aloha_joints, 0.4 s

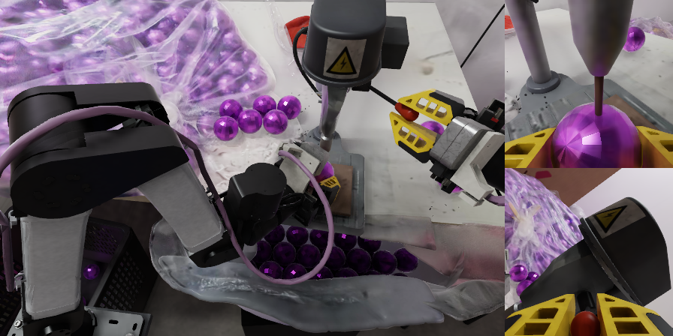R joints 17 47 17 39 -42 -52, 233 -122 271, 50 86 11, 41 -35 84, 15. L joints -57 117 35 69 -19 -4, 293 -44 60, 77 -60 -23, -61 -79 0, 50. Camera -77 1 550, 60 12 -79, 12 -99 -5
[-0.993, 2.050, 0.604, 1.207, -0.325, -0.073, 0.53, 0.301, 0.818, 0.300, 0.673, -0.733, -0.912, 0.16]

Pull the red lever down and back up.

[-0.993, 2.050, 0.604, 1.207, -0.325, -0.073, 0.48, 0.275, 0.812, 0.531, 0.257, -0.760, -0.831, 0.12]
